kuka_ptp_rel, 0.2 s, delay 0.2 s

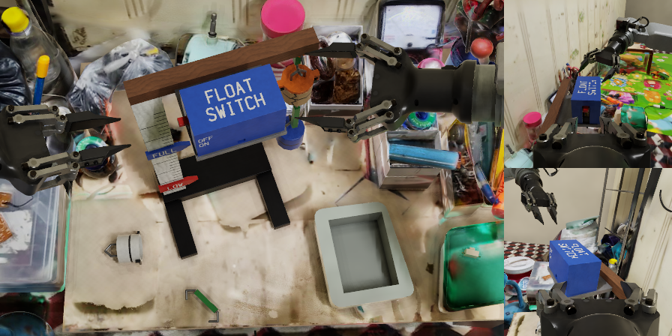R joints -32 37 8 95 37 -13 -64, 499 -113 428, 23 93 -29, 97 -20 13, 80. L joints 45 -17 -16 -118 -57 28 44, 429 107 466, 32 -85 -42, -93 -36 0, 33. Camera 121 -30 1148, 36 -2 -93, -4 -100 0

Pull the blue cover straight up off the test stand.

R: PTP_REL {A1 9.25, A2 3.73, A3 -5.64, A4 -5.90, A5 -3.41, A6 -1.16, A7 -8.91}
R: GRIP(84.5)
L: PTP_REL {A1 -1.99, A2 2.09, A3 3.13, A4 0.01, A5 -1.97, A6 -1.81, A7 -1.22}
L: GRIP(31.2)
